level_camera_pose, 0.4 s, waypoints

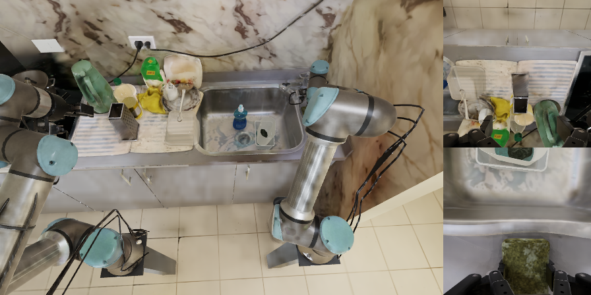R 478 1014 820, 18 98 1, -6 0 100, 54. L -471 607 477, -2 88 48, -100 0 -5, 88. Camera 1257, -1 86 50, 100 1 0
R619754455518598501494500600054 L382652369498588548400500495088

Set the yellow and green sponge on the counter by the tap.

R620754455517598501494500600014
